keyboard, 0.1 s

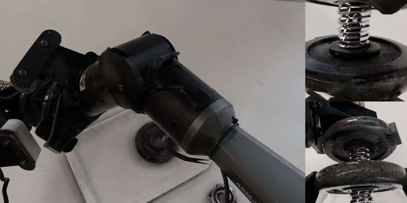R -132 443 237, -53 81 24, 40 0 91, 94. L -202 472 280, 44 19 88, 17 94 -29, 23. Camera 647, 0 88 48, 100 0 0

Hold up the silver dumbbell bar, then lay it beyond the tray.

R> x24 L> r1 x23
